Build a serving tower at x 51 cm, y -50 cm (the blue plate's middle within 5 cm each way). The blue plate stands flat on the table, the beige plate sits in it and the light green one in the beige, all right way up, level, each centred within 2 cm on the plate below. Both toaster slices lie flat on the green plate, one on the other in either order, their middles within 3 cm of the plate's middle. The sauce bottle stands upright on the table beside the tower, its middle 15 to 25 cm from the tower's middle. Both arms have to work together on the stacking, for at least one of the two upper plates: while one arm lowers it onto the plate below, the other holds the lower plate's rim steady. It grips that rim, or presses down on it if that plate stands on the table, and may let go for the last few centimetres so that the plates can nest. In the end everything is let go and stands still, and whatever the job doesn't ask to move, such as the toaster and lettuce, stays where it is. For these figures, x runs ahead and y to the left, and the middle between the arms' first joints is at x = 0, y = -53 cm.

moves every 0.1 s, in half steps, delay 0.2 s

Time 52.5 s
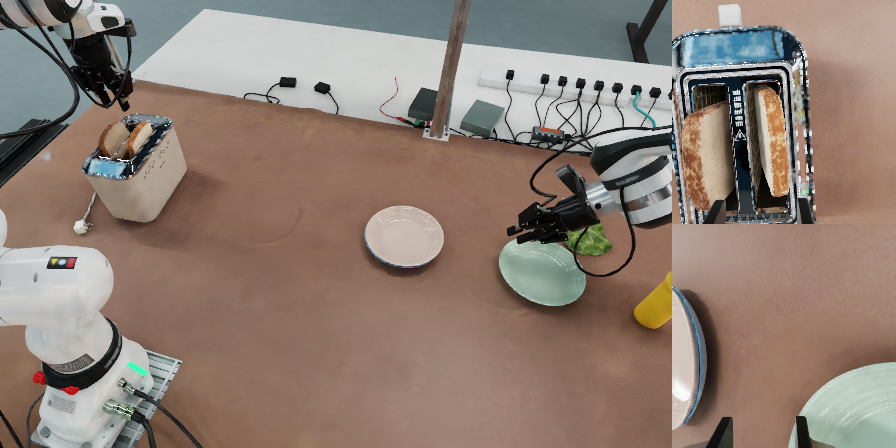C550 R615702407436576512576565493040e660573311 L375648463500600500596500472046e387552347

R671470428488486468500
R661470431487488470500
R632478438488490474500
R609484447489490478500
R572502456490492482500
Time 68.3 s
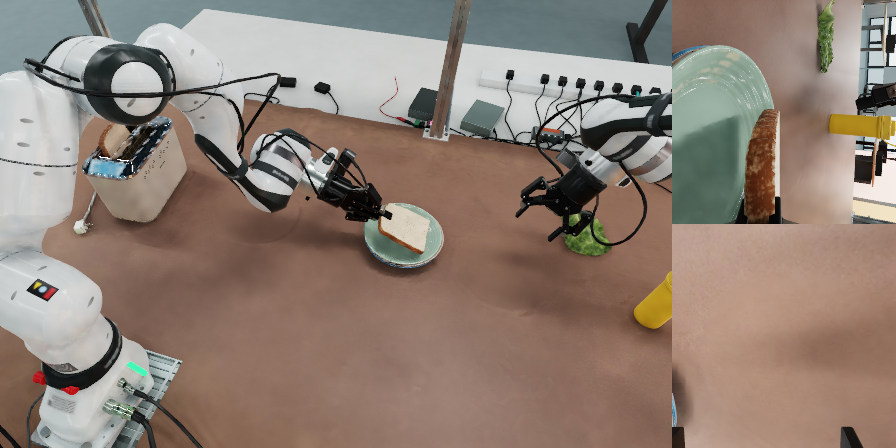C550 R622694405450585485576536446089e649574315 L536700421587540473539408489014e422584388

R661490500461528524500 L521514508499500498522
R661494502461530522500 L514514506503500510522
R664496503459530523500 L506510505506500519513
R663496493459530523500 L497504503510500535500
R662494483459530523500 L489498499512502547500
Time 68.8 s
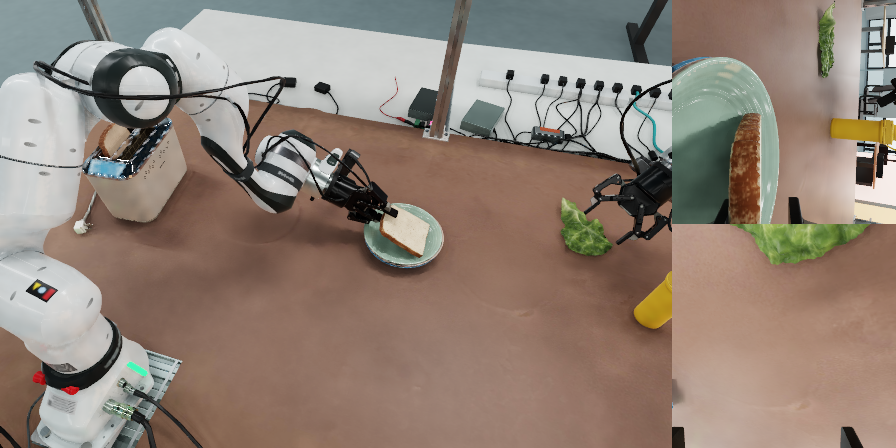C550 R655688399435572475561528426089e665583318 L539702423587542475540409487036e424585388

R655494460461528522500 L471488500513504552500
R647494442463528522500 L457478502513504552500
R630494424465526521500 L430468510512502548500
R614494414466526518500 L406464515512502547500
R587498422471522515500 L372452519511500543510
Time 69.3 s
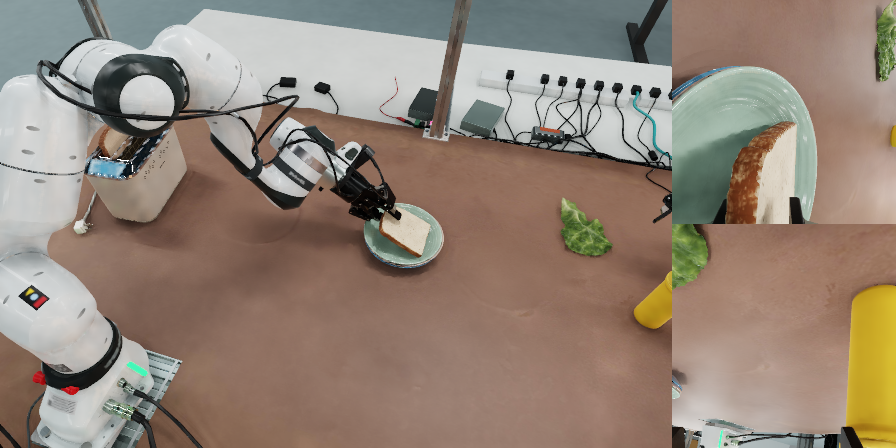C550 R686684387422555470543513411089e682597319 L539704424572566479563425480036e428581381

R568500434476518511500 L347440518510500541510
R532514453484514509500 L316428519507498538508
R506526465487510506500 L296422515506498534500
R479536479493506504500 L279420509503498530500
R462540484495504504500 L274420505500498529500
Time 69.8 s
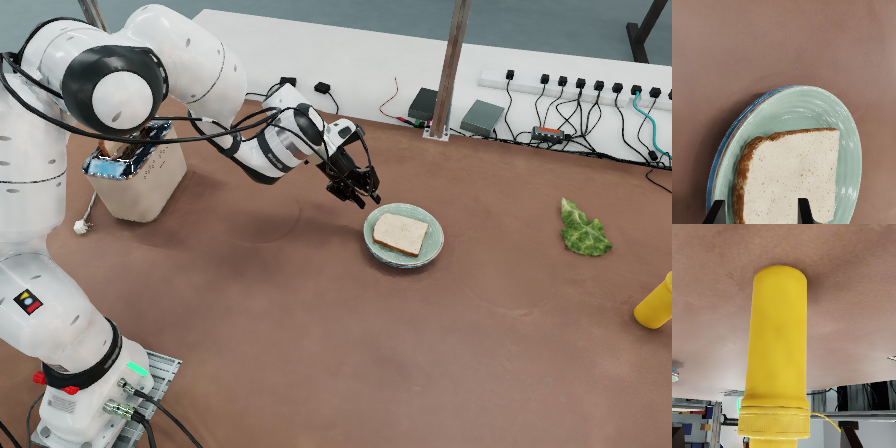C550 R700684371415544472533502405089e691603315 L520696434557581485577441475046e423571372

R466532491 L271422503500498527500
R475524499 L273422503498496528500
R484514503 L275424502500496527500
R490508503 L279426499500496527500
R493508504503504497500 L282428498500496527500
